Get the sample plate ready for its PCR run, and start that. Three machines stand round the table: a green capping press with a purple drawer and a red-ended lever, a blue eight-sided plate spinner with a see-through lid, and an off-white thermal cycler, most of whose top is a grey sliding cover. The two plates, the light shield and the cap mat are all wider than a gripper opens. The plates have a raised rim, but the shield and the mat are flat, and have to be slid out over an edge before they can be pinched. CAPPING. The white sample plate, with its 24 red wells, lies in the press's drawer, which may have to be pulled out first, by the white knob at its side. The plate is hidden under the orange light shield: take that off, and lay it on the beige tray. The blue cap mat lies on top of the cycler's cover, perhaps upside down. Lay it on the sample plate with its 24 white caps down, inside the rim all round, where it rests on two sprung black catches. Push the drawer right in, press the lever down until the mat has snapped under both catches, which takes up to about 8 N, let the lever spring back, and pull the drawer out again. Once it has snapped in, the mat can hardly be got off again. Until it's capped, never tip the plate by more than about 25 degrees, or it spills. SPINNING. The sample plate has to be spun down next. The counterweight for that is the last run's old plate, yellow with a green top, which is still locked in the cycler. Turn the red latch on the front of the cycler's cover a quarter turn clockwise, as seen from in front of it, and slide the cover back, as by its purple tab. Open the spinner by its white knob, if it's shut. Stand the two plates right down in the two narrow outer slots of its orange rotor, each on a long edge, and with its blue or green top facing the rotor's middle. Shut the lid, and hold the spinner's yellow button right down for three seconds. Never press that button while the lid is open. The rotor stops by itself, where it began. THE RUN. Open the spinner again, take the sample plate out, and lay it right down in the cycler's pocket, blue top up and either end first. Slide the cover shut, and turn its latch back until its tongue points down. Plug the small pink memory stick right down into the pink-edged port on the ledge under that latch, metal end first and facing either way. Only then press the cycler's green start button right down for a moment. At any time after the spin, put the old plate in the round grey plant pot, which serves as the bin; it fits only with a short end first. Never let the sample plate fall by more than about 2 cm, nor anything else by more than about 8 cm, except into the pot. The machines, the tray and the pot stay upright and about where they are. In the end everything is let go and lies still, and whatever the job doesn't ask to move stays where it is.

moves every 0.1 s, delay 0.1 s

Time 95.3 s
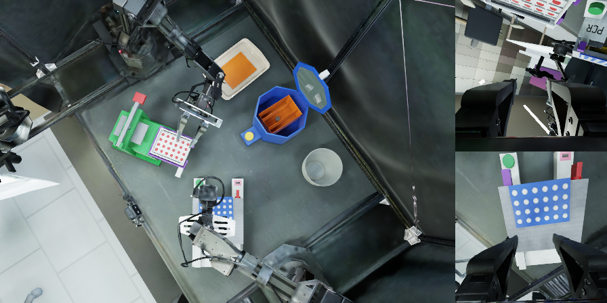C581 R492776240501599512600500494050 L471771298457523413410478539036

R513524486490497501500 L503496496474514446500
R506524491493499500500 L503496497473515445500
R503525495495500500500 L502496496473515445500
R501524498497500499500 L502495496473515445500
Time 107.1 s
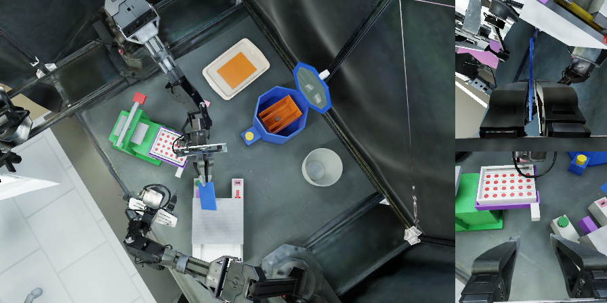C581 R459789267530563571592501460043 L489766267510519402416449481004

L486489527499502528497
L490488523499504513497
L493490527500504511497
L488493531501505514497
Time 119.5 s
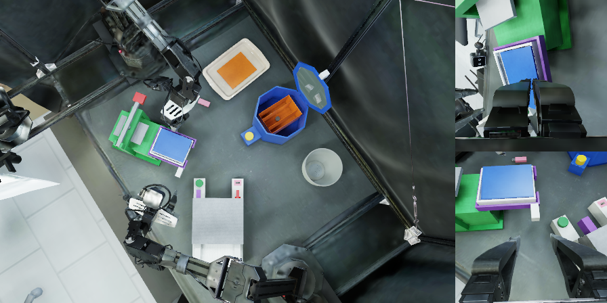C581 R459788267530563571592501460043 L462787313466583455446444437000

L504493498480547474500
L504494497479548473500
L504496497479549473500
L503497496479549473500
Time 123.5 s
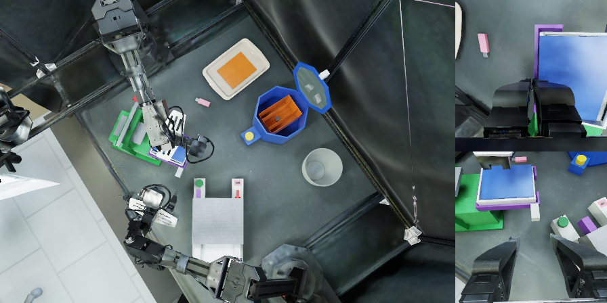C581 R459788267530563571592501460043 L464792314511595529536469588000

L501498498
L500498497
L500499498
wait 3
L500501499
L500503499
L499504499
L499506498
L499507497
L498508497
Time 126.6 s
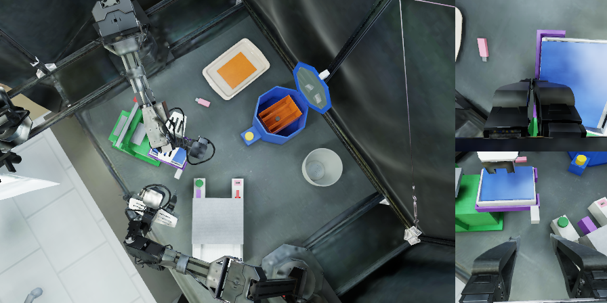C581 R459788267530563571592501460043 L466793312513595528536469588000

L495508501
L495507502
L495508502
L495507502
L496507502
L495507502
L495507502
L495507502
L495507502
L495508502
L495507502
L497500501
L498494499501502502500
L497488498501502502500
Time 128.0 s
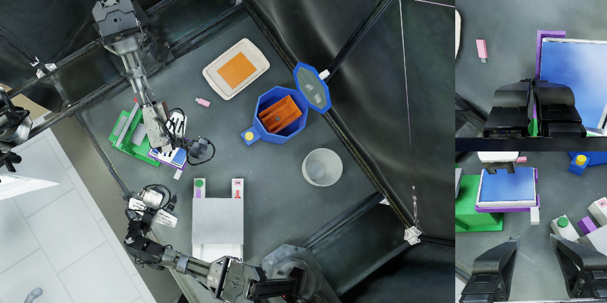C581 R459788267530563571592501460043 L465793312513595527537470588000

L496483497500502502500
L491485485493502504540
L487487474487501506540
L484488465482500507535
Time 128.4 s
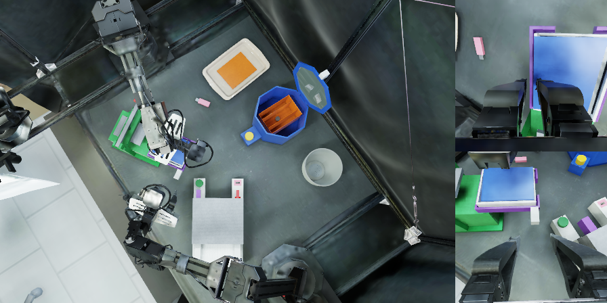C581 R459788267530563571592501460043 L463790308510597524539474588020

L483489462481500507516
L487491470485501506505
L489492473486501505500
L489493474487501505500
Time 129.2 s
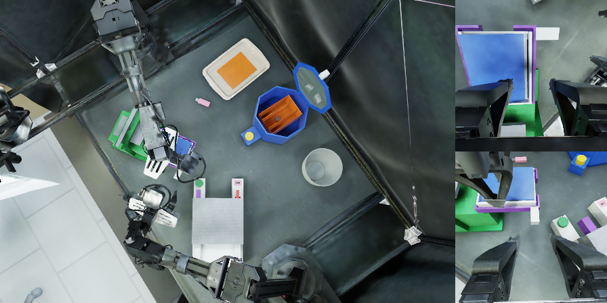C581 R459788267530563571592501460043 L455787290497600494540507591046

L496502489495501502500
L496503492496501502500
L498506495
L499508498
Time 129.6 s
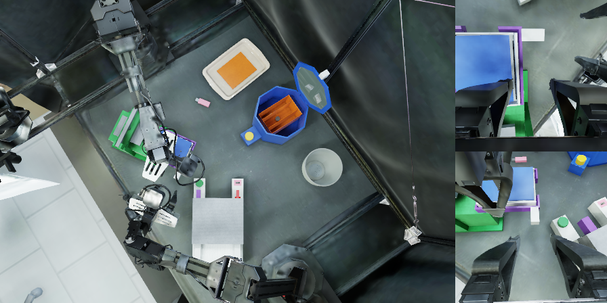C581 R459788267530563571592501460043 L453787286495599487540514591046

L499510500
L498511501
L498510503
L499508504
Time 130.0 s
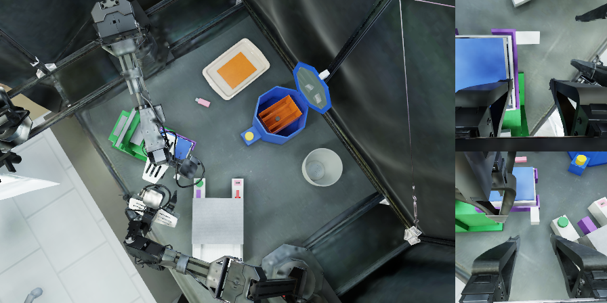C581 R459788267530563571592501460043 L453788284495599485540516590046

L499506504
L499506505
L499506505
L499504504
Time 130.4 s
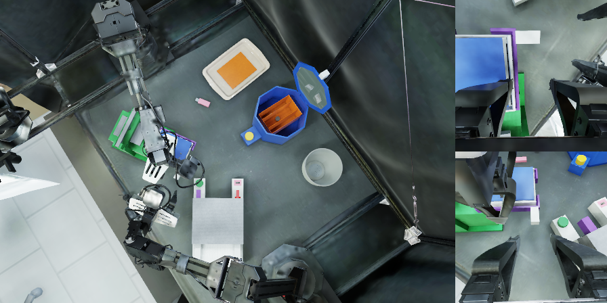C581 R459788267530563571592501460043 L453790284494599486540515590046

L500502502
L500501502
hold
hold
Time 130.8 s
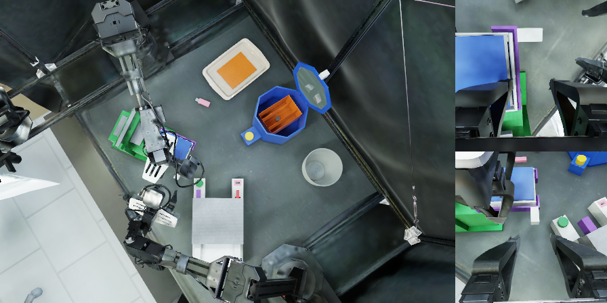C581 R459788267530563571592501460043 L452790285494599486540515590046

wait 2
L500502500
L501504499
L501506500
L500507500
L499507500
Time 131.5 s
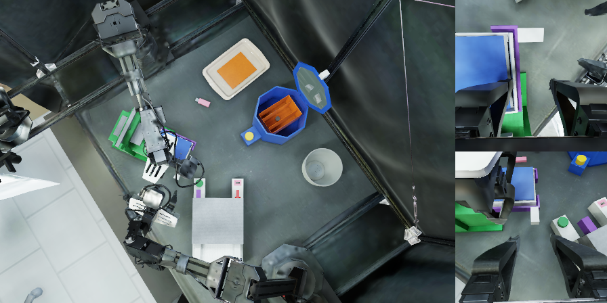C581 R459788267530563571592501460043 L452792285494599487541515590046

L501507500
L501508500
L501510500
L500510500
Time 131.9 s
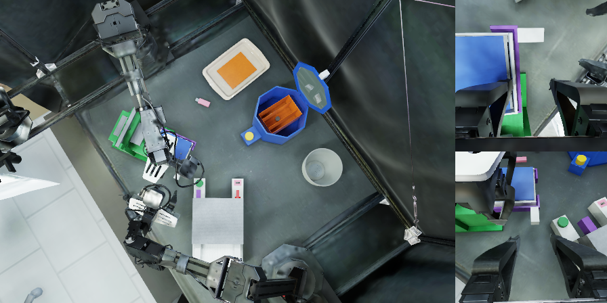C581 R459788267530563571592501460043 L452792285494599486541515590046

L501510500
L502510503
L502510505
L504510507
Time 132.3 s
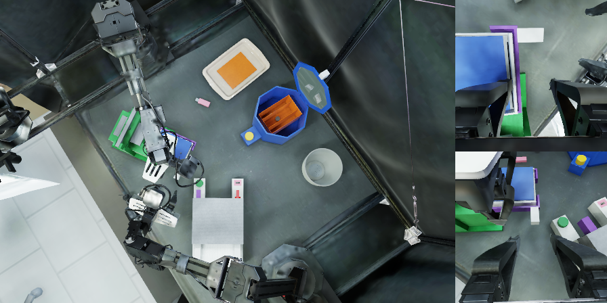C581 R459788267530563571592501460043 L452792285494599485541516590047

L505510510
L506510513
L507509514503499500500
L508510516504499500500
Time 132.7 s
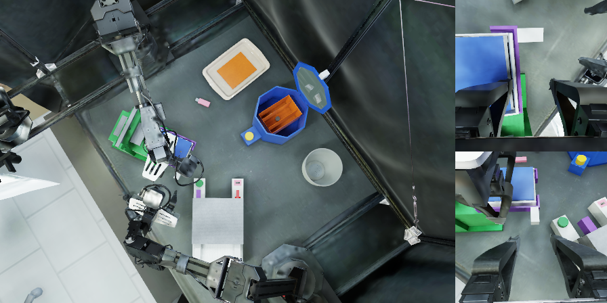C581 R459788267530563571592501460043 L452792285494598483542518589046

L509507514
L507505511
L507505509
L507505508
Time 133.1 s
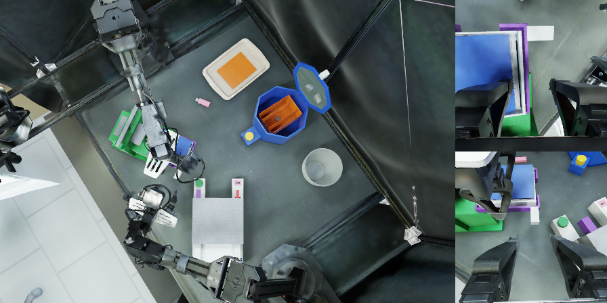C581 R459788267530563571592501460043 L453793288494599484542517589046

L506505507
L506505507
L506505507
L506505507
L506505507
L506505507
L506505507
L506505507
L507505508
L506505507
L506505507
L507504507
L505503505503499499500
L504500501504499499500
L503500500505498499500
L501498495503499499500
L500498493
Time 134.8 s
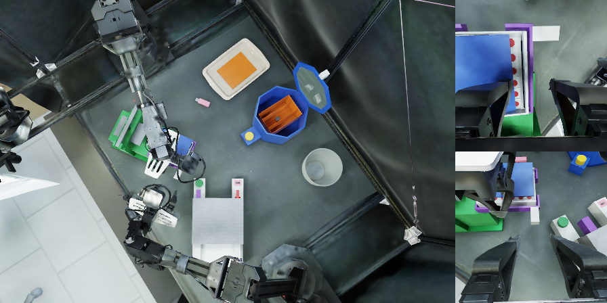C581 R459788267530563571592501460043 L454793289494599489541513590046

L498498491
L498497489
L497497489
L498497491
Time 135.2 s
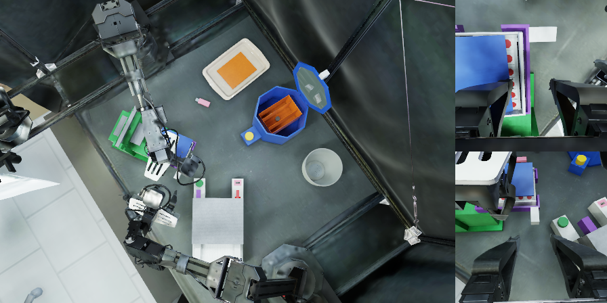C581 R459788267530563571592501460043 L453794287495599490541511590046

L499496494
L500496495
L501496494
L501498494
L500501495
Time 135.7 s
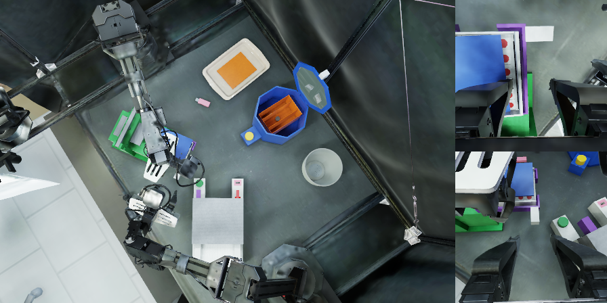C581 R459788267530563571592501460043 L453794287495599491541511590046

L500503496
L499505497
L499505498
L500504499
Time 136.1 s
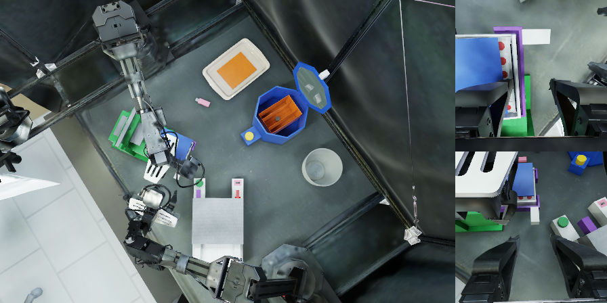C581 R459788267530563571592501460043 L453794286495599489541512590046

L500504502
L501504504
L501504507
L503503508
L503503510
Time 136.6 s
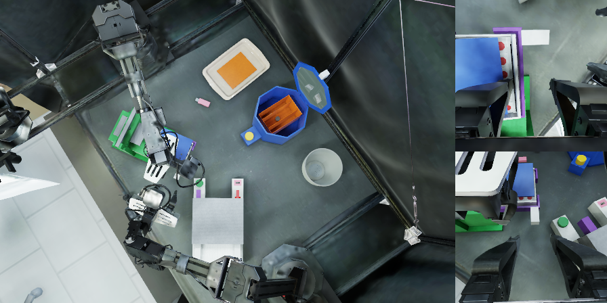C581 R459788267530563571592501460043 L453794285496599488541513590046

L504504512
L505503512
L506503512
L507503513
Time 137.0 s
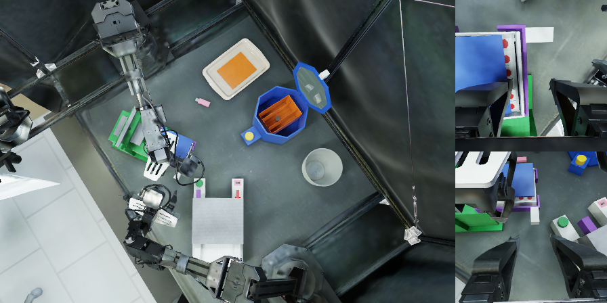C581 R459788267530563571592501460043 L453794287495599488542513590046

L508503513
L508503511
L507502508
L506503507
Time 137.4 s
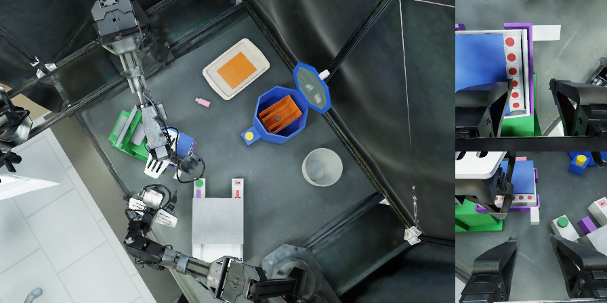C581 R459788267530563571592501460043 L453795289495599488542513590046

L506502507
L506502507
L506502507
L506502506
L506502506
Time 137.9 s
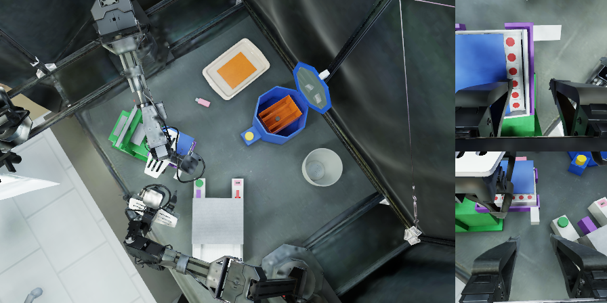C581 R459788267530563571592501460043 L453795289495599487542513590045

L505502505
L505502505
L505502505
L505502504
L505502504
L505502505
L505502505
L505502505
L505502505
L505502504
L505502504
L505501504
L506499504
L506499505
L506499505
L506499504
L506499503
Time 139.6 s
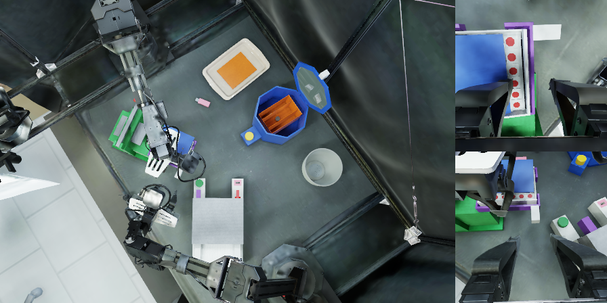C581 R459788267530563571592501460043 L454795290495599488542513590045

L506499503
L505499504
L504495500
L503491498
L502482497
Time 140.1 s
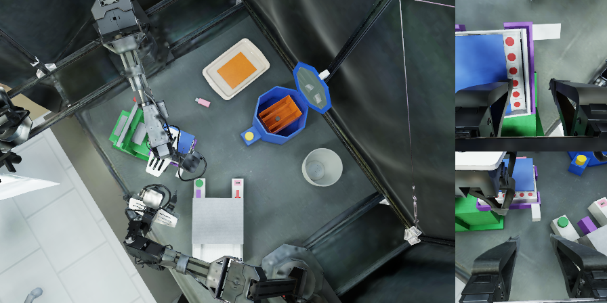C581 R459788267530563571592501460043 L455794291495599489542512590045

L501475496
L499468494494500501481
L498465496490500502481
L501465501484500504490
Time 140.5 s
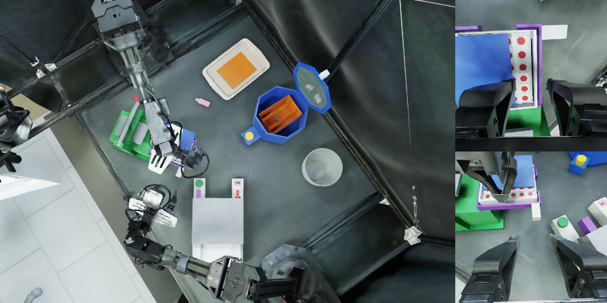C581 R459788267530563571592501460043 L456791293494600493541509591038

L502469508480500506500
L503474512477499508500
L503477513477499509500
L503480513476499510500
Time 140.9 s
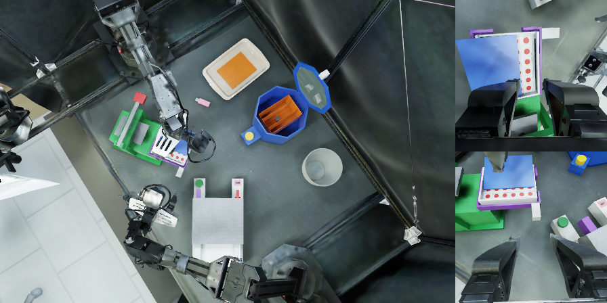C581 R459788267530563571592501460043 L460781299487595470539532586028

L502482513476499510500
L503487513477499510500
L503490512477499510500
L504494512477499510500
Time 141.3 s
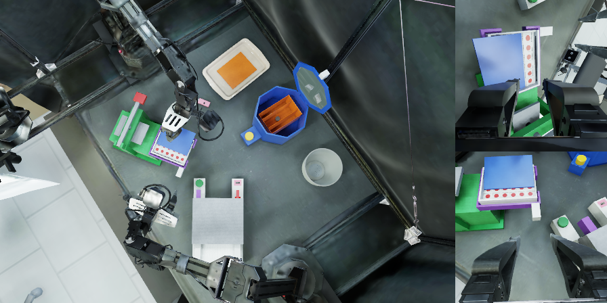C581 R459788267530563571592501460043 L463777306476582447535558574028

L504497513477499510500
L505501513477498511500
L505504513477498511500
L505509513477499512500
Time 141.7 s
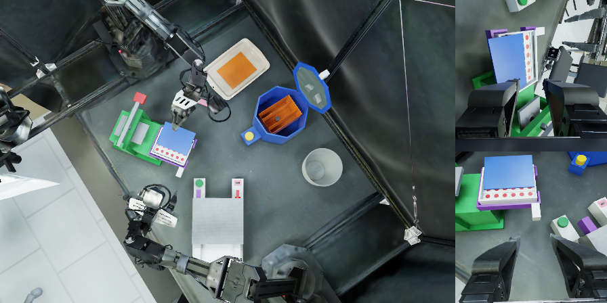C581 R459788267530563571592501460043 L466778314469562428528578556028

L506513514478499512500
L504508507486499509500
L503508503488499508500
L501511502487501507500
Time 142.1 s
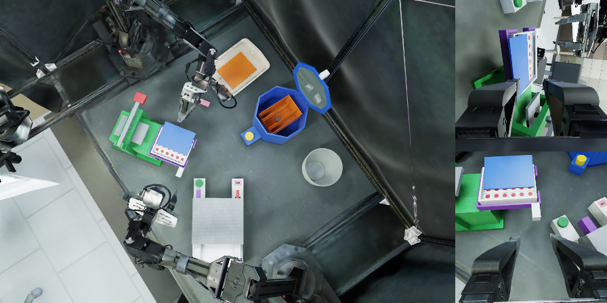C581 R459788267530563571592501460043 L469783320465543417519590538028

L501510502489500506500
L501510498492499505500
L498510494494500503500
L497509493495500503500
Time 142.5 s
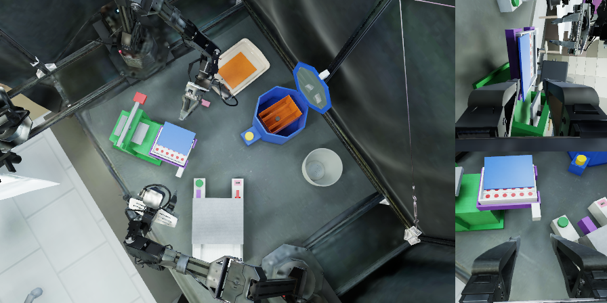C581 R459788267530563571592501460043 L470786322463532413515595529028

L497507492497500502500
L497506491
L496506490
L495507490
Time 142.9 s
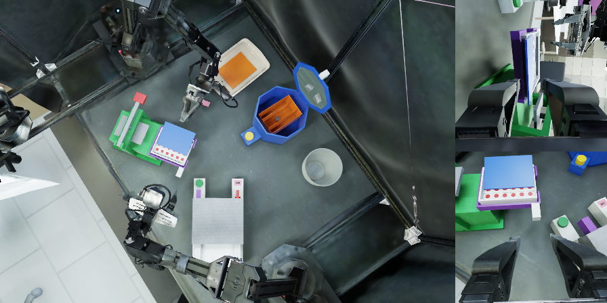C581 R459788267530563571592501460043 L470789321463529412513596526028

L494506490
L495504491
L495501492
L496501493
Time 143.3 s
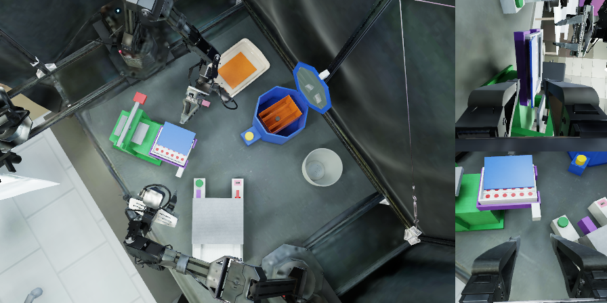C581 R459788267530563571592501460043 L470791320463529412513596526028

L496500493
L496500493
L496500493
L496500495
L498500497
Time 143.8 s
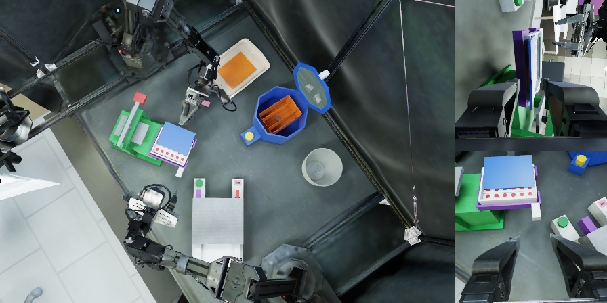C581 R459788267530563571592501460043 L469791319462528412513596525028

hold
hold
hold
L499501497
L497501494500499500500
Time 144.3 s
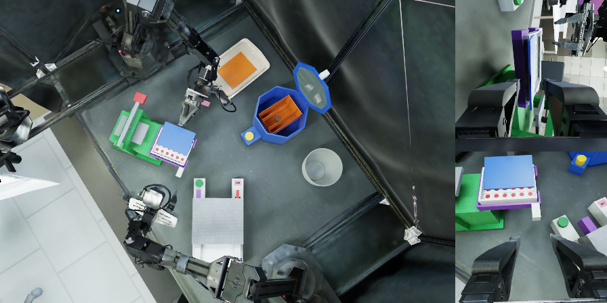C581 R459788267530563571592501460043 L468791318462528412513596525028

L496501492
L496500491500498500500
L496500491
L496500492500498500500
